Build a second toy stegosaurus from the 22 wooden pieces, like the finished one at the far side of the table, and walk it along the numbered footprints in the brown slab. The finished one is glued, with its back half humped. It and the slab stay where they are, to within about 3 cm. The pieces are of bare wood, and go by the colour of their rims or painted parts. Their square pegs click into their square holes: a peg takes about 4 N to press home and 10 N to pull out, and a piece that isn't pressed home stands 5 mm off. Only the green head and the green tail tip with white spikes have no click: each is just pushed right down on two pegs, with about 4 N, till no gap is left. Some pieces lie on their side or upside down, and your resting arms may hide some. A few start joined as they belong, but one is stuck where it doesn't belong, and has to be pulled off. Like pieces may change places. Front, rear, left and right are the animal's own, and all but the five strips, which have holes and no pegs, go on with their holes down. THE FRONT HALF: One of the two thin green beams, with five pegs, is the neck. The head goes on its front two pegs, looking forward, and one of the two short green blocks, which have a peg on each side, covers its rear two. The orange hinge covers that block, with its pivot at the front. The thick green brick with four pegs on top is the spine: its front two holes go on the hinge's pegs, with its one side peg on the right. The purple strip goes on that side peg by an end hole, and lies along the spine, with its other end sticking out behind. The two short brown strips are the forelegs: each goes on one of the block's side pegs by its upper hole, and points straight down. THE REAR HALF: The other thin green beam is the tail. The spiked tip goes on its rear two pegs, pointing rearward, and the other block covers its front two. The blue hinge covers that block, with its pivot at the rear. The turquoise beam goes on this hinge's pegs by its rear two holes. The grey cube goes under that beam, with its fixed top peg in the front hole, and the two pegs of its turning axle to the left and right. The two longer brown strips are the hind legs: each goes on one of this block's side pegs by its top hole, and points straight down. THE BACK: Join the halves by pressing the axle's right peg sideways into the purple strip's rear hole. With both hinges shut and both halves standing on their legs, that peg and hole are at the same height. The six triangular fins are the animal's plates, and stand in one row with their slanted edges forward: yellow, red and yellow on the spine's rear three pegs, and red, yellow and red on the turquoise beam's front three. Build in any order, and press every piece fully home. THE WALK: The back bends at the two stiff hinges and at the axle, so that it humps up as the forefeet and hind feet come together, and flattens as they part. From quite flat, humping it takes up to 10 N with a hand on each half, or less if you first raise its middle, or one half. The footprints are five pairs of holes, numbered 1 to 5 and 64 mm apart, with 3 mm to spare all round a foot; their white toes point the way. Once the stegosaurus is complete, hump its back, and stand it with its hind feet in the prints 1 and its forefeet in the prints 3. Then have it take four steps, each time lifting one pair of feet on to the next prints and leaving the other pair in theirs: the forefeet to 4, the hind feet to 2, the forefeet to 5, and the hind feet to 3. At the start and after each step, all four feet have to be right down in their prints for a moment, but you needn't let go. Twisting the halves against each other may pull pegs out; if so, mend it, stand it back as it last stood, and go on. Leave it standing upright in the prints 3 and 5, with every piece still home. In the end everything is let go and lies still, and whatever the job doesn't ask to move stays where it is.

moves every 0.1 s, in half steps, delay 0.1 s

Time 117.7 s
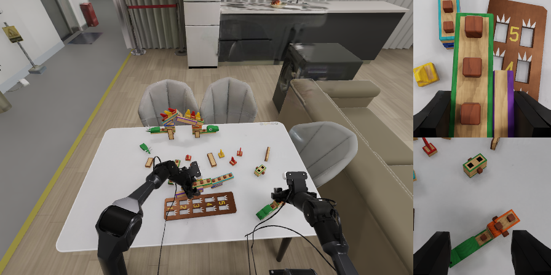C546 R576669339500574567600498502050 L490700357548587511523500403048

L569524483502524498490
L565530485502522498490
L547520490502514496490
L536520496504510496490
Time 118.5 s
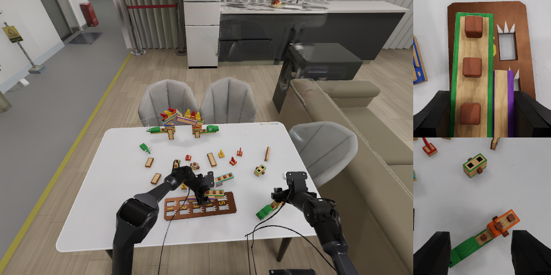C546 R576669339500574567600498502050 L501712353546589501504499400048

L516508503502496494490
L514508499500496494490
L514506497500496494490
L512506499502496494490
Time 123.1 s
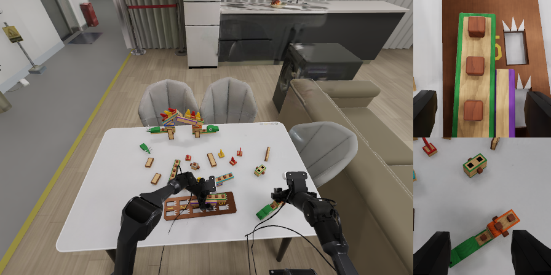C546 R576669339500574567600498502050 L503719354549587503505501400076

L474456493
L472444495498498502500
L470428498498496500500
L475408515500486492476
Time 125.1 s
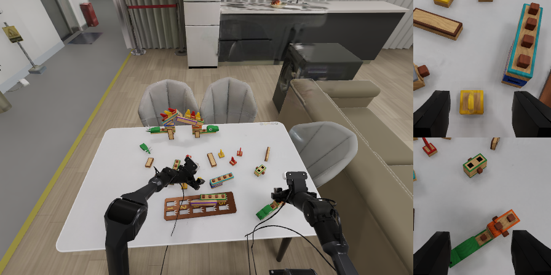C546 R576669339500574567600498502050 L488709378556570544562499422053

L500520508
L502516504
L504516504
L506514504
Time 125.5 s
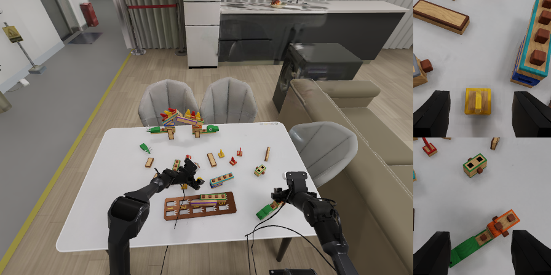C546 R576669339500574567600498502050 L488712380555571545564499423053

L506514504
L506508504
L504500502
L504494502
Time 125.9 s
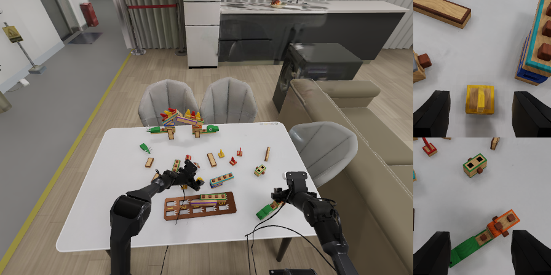C546 R576669339500574567600498502050 L488715380554571545565499424053

L504492502
L504492502
L504492502
L504492500
L504494500
L504494500
L504494500
L504496498
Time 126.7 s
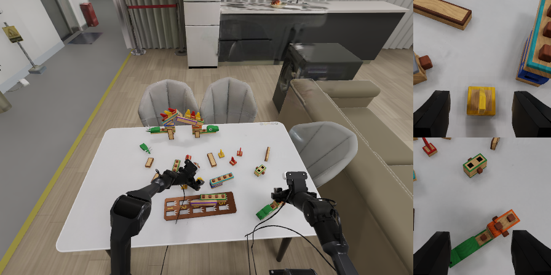C546 R576669339500574567600498502050 L488714381554571545564500423053

hold
hold
hold
hold
hold
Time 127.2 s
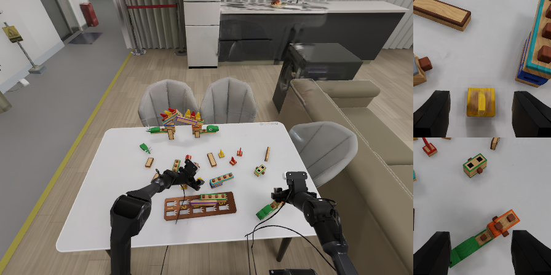C546 R576669339500574567600498502050 L488714381555571545564500423053

hold
L504510502
L506522506
L506522506
L508526508
L509524510
L509522512
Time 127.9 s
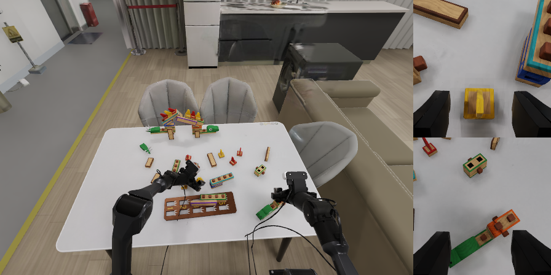C546 R576669339500574567600498502050 L490718381555571544563499422053

L507520514
L505518514
L505518514
L505518512
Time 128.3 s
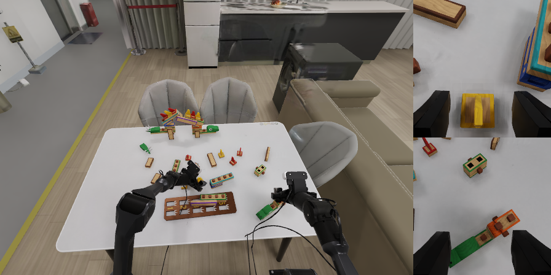C546 R576669339500574567600498502050 L491720382556571544563499422053

L503516512
L501510510
L500506508
L498504506
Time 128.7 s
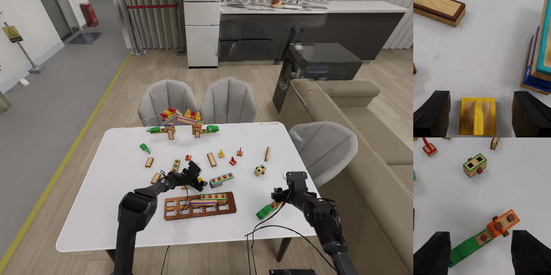C546 R576669339500574567600498502050 L492722383556571544563499422053

L498504506
L496504506
L496504506
L498504504
hold
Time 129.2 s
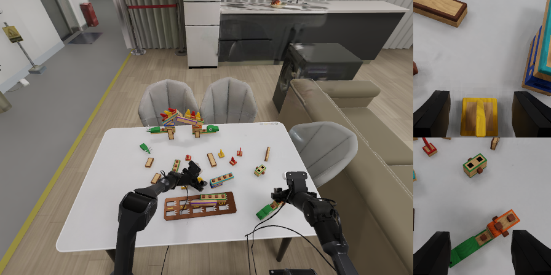C546 R576669339500574567600498502050 L492722383555571545564499423053

hold
hold
hold
L500500500500500500460
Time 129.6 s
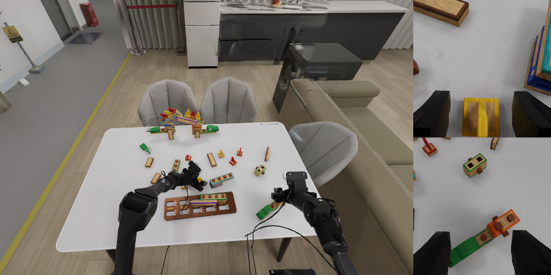C546 R576669339500574567600498502050 L492722384555571545564500423053

L500500500500500500460
L500492500500500500463
L500482500500500500471
L504454498500502498471
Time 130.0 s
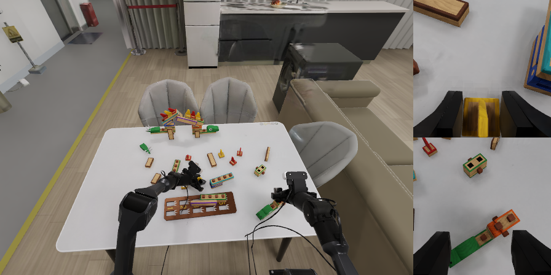C546 R576669339500574567600498502050 L492722384554571545564499423031

L508426494500504498471
L525396485502512496490
L537382474502520494490
L548386454500530496490
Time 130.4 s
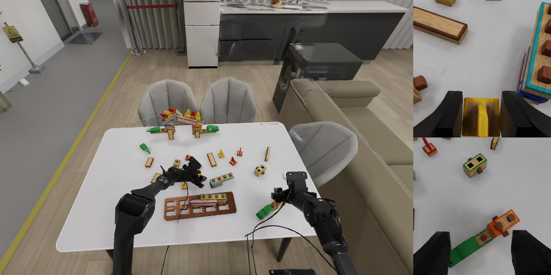C546 R576669339500574567600498502050 L495709383558569543560500420031

L553394443500536498490
L553416435498540502490
L549432432500542504490
L546454430500542504490
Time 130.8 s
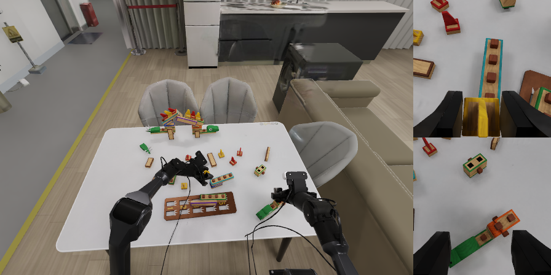C546 R576669339500574567600498502050 L504694374566569528540500408031

L542468430500540502490
L537488434500538502490
L533504438500538502490
L527524447500532502490
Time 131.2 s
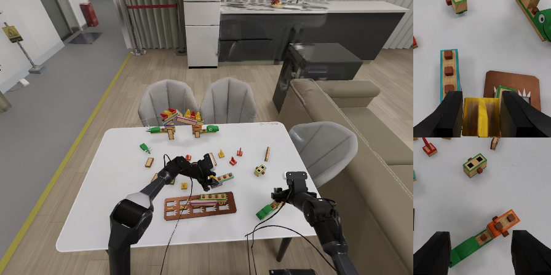C546 R576669339500574567600498502050 L510691363570571512518500402031

L520540455500526500490
L514554469498518500490
L509560476494510500490
L507546486494504498490
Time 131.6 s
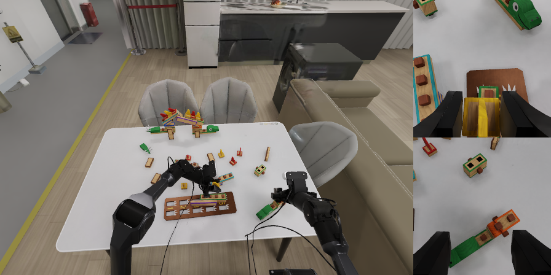C546 R576669339500574567600498502050 L513697357570572504503502400031

L504538492
L504534496496496498490
L502532498496496498490
L504530496494496498490
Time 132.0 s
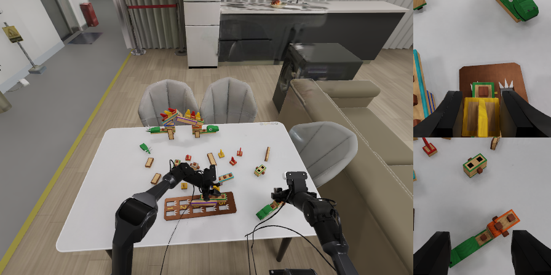C546 R576669339500574567600498502050 L513701356570572503502503400031

L504528494494496498490
L504528494494496498490
L504524494494496498490
L504526494494498498490
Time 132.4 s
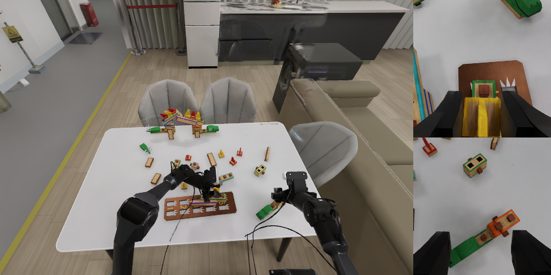C546 R576669339500574567600498502050 L514704356570571503502502400031

L504526494494498498490
L504524492494498498490
L502520492494496500490
L502514494494496500490
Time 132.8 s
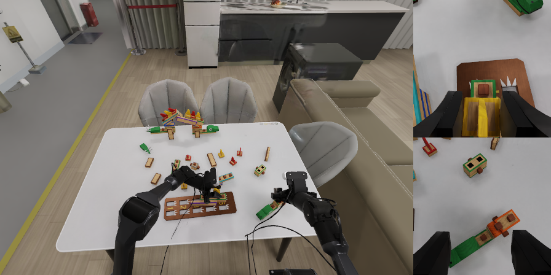C546 R576669339500574567600498502050 L514706356570571503501503400031

L500512494494496500490
L500510494494496498490
L500510494494496498490
L500508496494498500490
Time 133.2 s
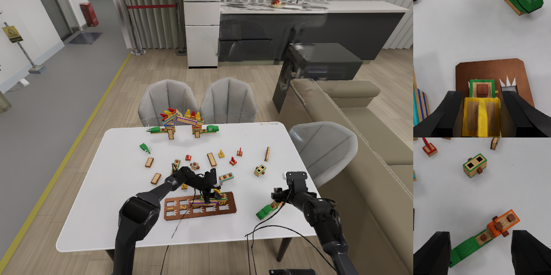C546 R576669339500574567600498502050 L514707355570571503502501400031

L500506498
hold
hold
hold
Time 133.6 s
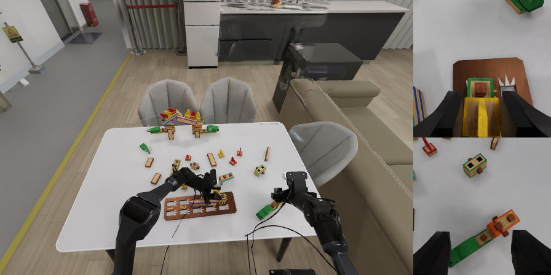C546 R576669339500574567600498502050 L514708355570571502503500400031

hold
L500502500500498500490
L498504500500498502490
L498506500
L498508500500496504490
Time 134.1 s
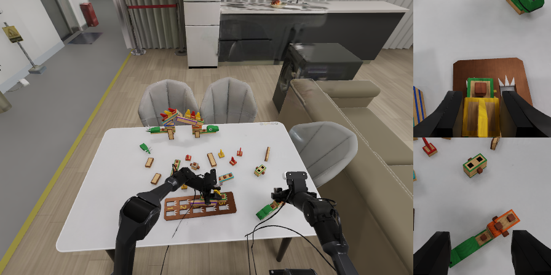C546 R576669339500574567600498502050 L514708355570571502503499400031

L498510500
L498512500
L498510500
L496510500
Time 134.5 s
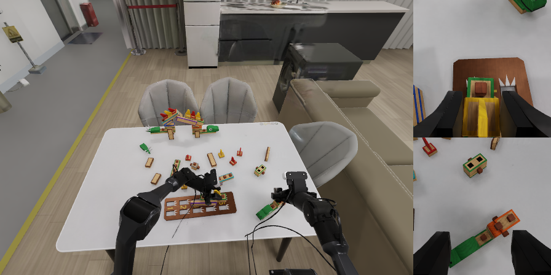C546 R576669339500574567600498502050 L514708355570572503505499400031

L498510500
L498512500
L496516500
L496520500500502504490
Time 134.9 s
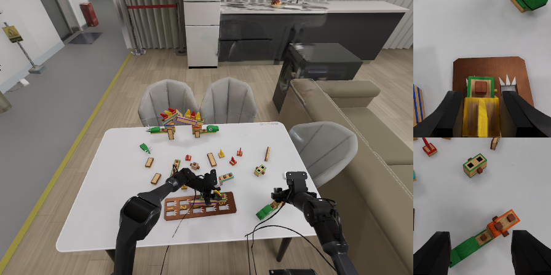C546 R576669339500574567600498502050 L514709355569572503505499400031

L496520498
L496516498
L498508500
L498506500
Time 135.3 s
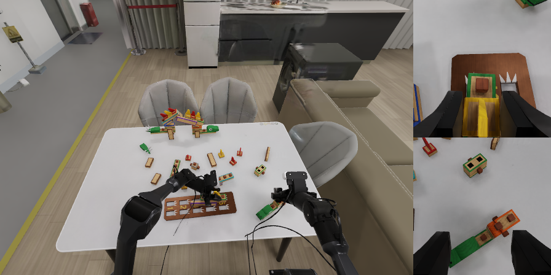C546 R576669339500574567600498502050 L514711355569573502505498400031

L498506500
L498506500
L498506500
L498506500
L498506500
L498506500
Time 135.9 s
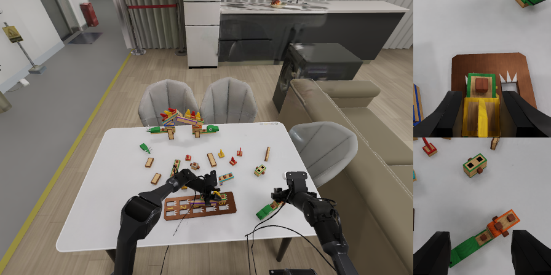C546 R576669339500574567600498502050 L514711355569573502504500400031

L498504500
L498504500
L498504500
L498504500
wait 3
L494518498498498502490
L490532497496500504490
L486548493494500506490
L483560489492498510490
L483564487492498510490
L481568485489498511490
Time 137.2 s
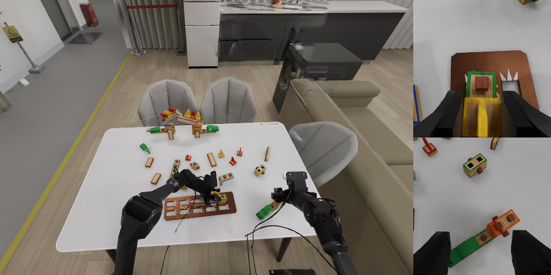C546 R576669339500574567600498502050 L514712355569573502503500400031

L479566485489498511490
L479564485489498511490
L479566485489498511490
L479566485489498511490
L486540491494498506490
L494514496496498502490
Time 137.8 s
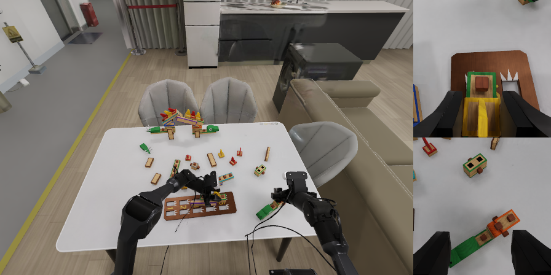C546 R576669339500574567600498502050 L514712355569573502503500400031

L496502498498498500490
L500490500498498498490
L498492500
L498492502
L498494502
L500494500
L500494500
L500492500
L498494500
L500494500
L500494500
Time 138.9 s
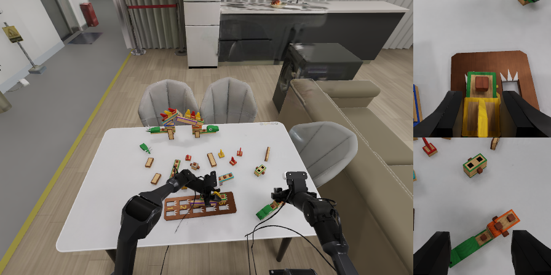C546 R576669339500574567600498502050 L514712355569572502504499400031

L500494498
L500494498
L500494500
L502496500
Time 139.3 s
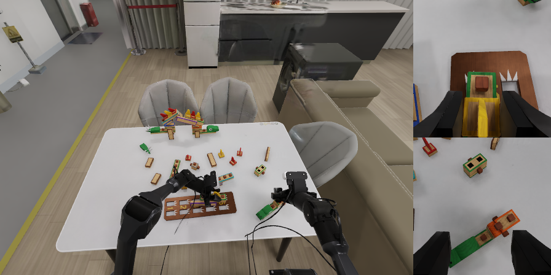C546 R576669339500574567600498502050 L514712355569573502504499400031

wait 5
L500500500
L500504500
L500504500500500500531
L500504500500500500531
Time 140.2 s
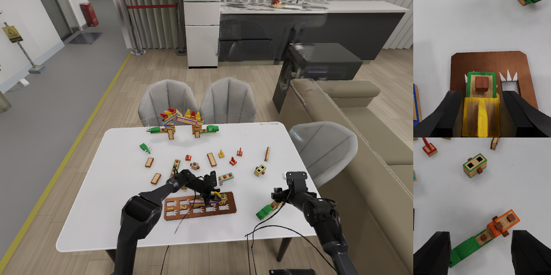C546 R576669339500574567600498502050 L514712355569573502504499400036

R487488521498492502500 L496498500500500500525
R474476545496484502500 L490492499500500500506
R463480564496476500510 L482484499
R456492572496474502510 L476476499
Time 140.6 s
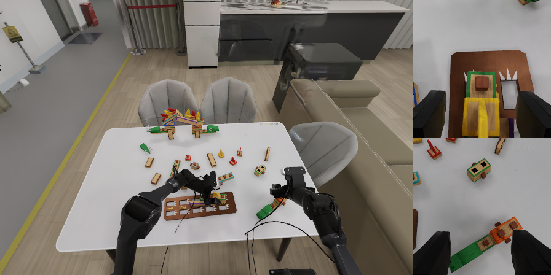C546 R574666346496575566600499508055 L513711355569573503505499400060

R452500572496472502506 L476472499
R452504574498472502500 L468468498498496502500
R452504576502472502500 L460466498496490504500
R452504574502474502500 L456464500494488506500
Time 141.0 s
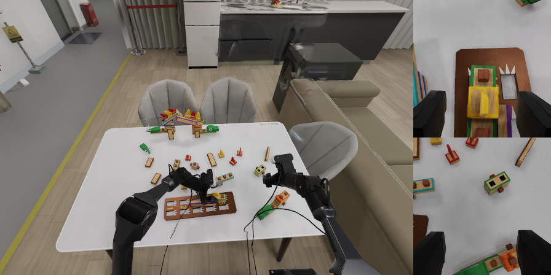C546 R567668358486578561597500523060 L508706355568573504507500400060

R452508572504476504500 L446462501494480506500
R452508572504476504500 L438462503494476508500
R455508568506476504500 L436464503494472510500
R455510568508476506500 L436466505494470510500
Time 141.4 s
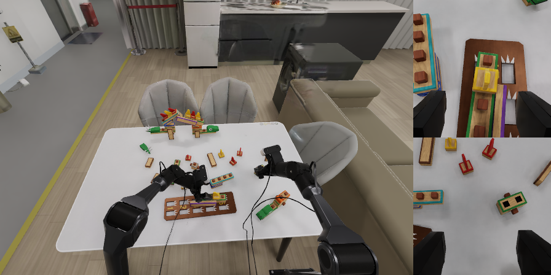C546 R561674371478579558594501535060 L499699356564576510518498402060

R453512566508478506500 L436470503494470510500
R453510564508478506500 L436474503494470508500
R453510562510480506500 L436476501496468508500
R455510560510480506500 L436478501496468508500
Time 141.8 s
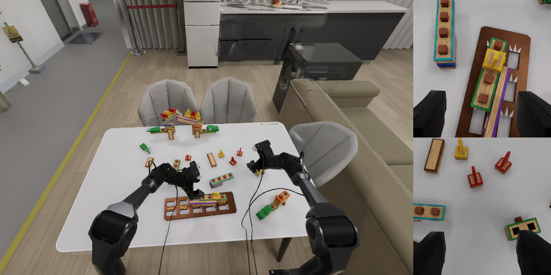C546 R555681383470578555589502546060 L489692355558579518534496406060

R455508558510482506500 L438478503496468508500
R455510554510482506500 L438480503498466508500
R455510552512482507500 L436482503498466506500
R455510550512482507500 L438486501498468506500
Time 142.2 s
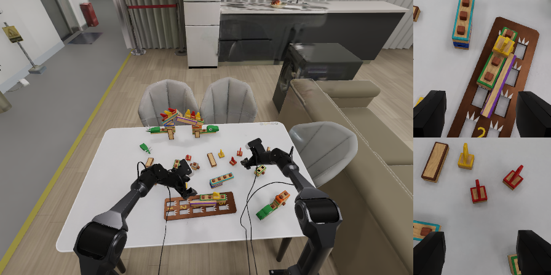C546 R550691394464577553584502554060 L479687352552582525549495413060

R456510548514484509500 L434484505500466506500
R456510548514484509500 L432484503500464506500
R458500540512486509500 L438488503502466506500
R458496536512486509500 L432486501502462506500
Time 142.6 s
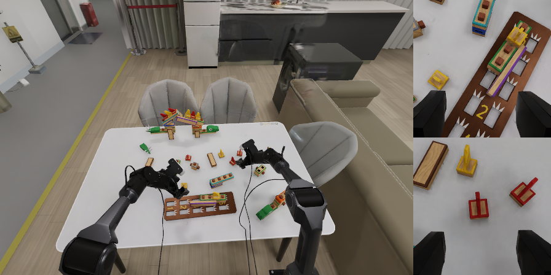C546 R546703403460576552580501560060 L470682350545583533563496422060

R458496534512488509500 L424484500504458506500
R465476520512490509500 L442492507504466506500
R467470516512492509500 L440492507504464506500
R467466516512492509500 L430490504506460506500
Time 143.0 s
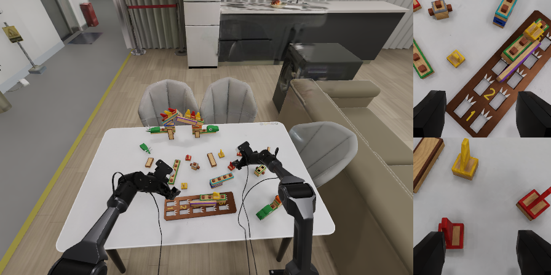C546 R543712408458575551577500564060 L461678347537584540576497435060

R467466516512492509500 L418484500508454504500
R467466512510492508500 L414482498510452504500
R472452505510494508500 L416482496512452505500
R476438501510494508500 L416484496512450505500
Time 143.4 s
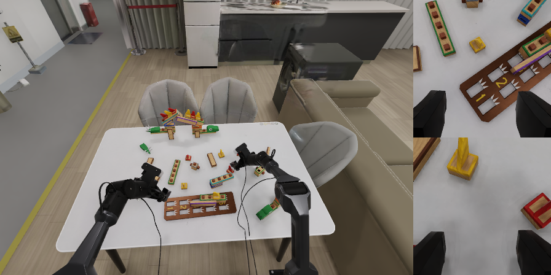C546 R542718411457575551576499565060 L449673341525583549589499455060

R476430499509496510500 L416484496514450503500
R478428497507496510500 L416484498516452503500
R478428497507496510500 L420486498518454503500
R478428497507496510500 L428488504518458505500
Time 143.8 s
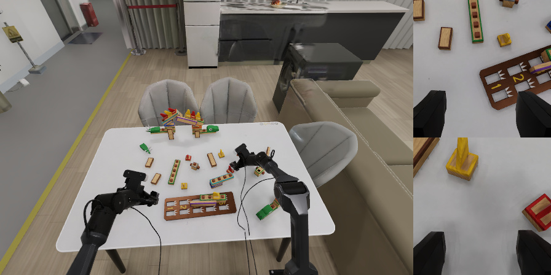C546 R541718411457574551576499565060 L438669334512581557598499480060

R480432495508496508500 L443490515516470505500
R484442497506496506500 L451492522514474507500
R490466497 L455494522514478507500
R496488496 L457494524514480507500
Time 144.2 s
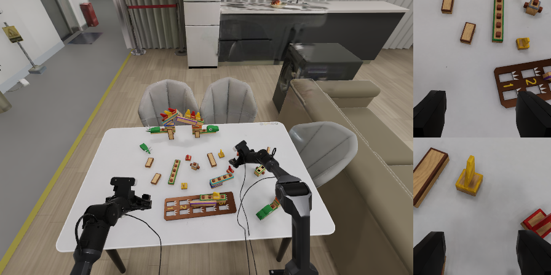C546 R539710411453571553575500567060 L432668330504579561600499495060

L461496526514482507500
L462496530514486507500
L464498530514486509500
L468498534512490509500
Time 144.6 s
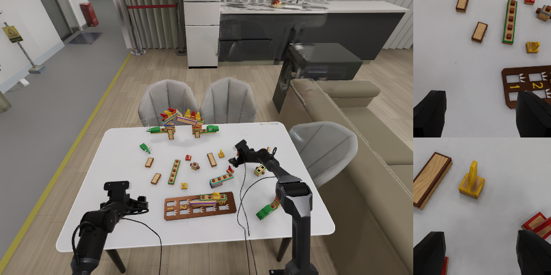C546 R539709411453571553574500567060 L429668328500577563600498503060

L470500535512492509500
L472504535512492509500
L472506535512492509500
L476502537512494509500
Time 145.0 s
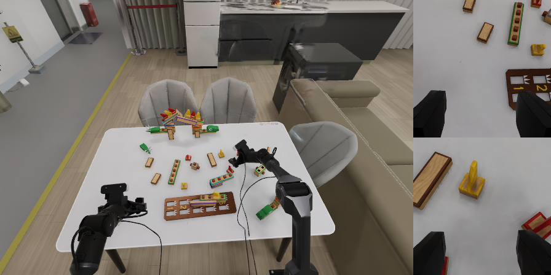C546 R539709411453571553574500567060 L427669327497576564600497508060

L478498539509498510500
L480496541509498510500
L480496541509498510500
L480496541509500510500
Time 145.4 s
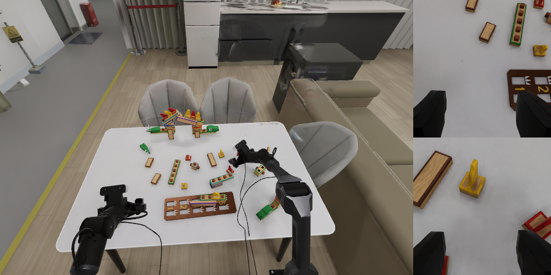C546 R539710411453571553574500567060 L427670326496576565600497509060

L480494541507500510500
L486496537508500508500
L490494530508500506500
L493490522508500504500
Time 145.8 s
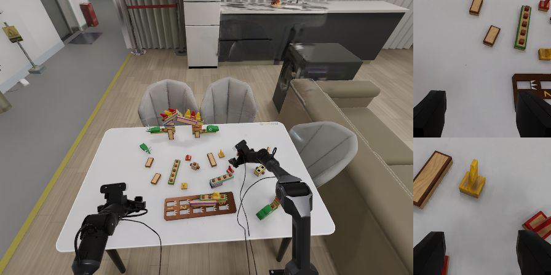C546 R539710411453571553574500567060 L425670330493575566600501510060

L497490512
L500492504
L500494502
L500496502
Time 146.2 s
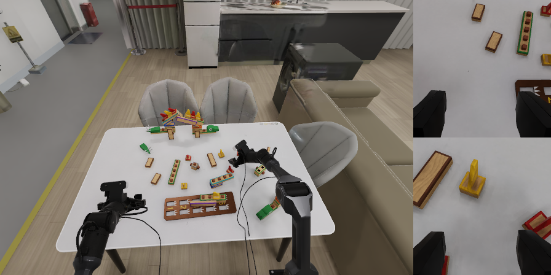C546 R539710411453571553574500567060 L424670331493574567600501510060

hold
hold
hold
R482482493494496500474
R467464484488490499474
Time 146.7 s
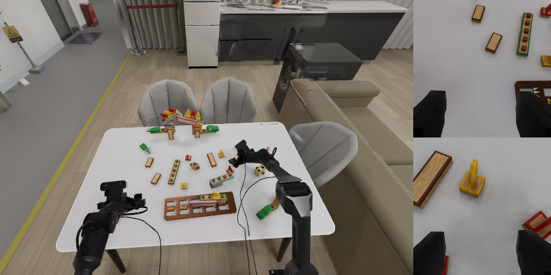C546 R539710411453571552575501567049 L424669332493573568600501510060

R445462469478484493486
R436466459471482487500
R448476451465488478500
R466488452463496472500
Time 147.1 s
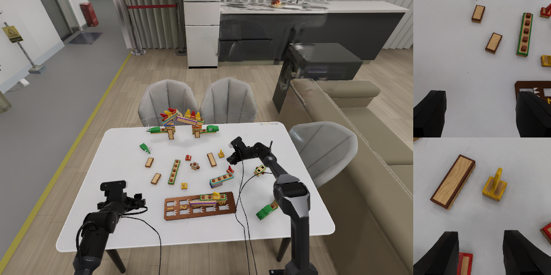C546 R530702405453580537569507572035 L424669332493573568600501510060

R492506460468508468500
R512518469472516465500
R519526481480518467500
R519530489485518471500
